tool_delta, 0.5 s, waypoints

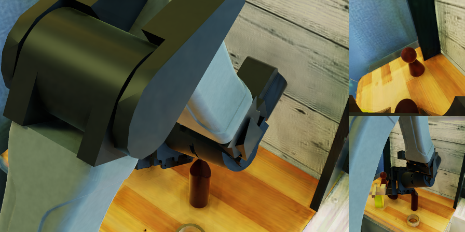R -49 603 468, -63 45 63, 78 37 51, 49. Camera 627, 0 76 66, 100 0 0

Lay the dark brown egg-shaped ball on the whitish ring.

R500500500500500500482
